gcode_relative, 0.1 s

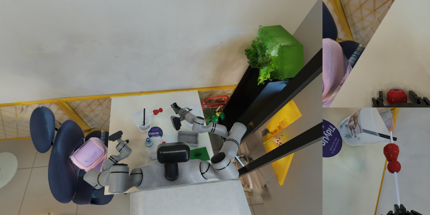R 497 -74 221, 75 36 -55, 49 25 83, 5. L 328 325 23, 44 20 -87, 42 -91 0, 59. Camera -148 41 1277, 52 -3 -85, -9 -100 -2

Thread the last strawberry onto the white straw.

T1 G91 G1 X0.0 Y0.0 Z0.0 A0.0 B0.0 C0.0 S0.0
T2 G91 G1 X-0.4 Y0.0 Z-0.2 A-0.1 B0.1 C0.2 S19.7
